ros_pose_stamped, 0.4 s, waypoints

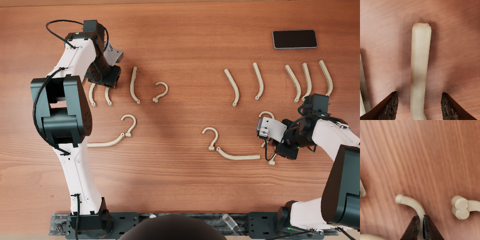R 239 -246 15, 11 32 -94, 94 -33 0, 7. L 444 273 14, -1 0 -100, -32 -95 1, 39. Camera 13 11 930, 31 3 -95, 0 -100 -3
right_pose: {position: {x: 0.2387, y: -0.2463, z: 0.0155}, orientation: {x: -0.803, y: -0.570, z: -0.141, w: 0.100}}
right_gripper: {position: 0.0068}
left_pose: {position: {x: 0.4445, y: 0.2728, z: 0.0143}, orientation: {x: 0.986, y: -0.164, z: -0.002, w: 0.003}}
left_gripper: {position: 0.0393}

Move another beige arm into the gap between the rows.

right_pose: {position: {x: 0.2437, y: -0.2481, z: 0.0231}, orientation: {x: -0.806, y: -0.566, z: -0.148, w: 0.090}}
right_gripper: {position: 0.0280}
left_pose: {position: {x: 0.4511, y: 0.2734, z: 0.0292}, orientation: {x: 0.987, y: -0.161, z: 0.014, w: -0.003}}
left_gripper: {position: 0.0000}
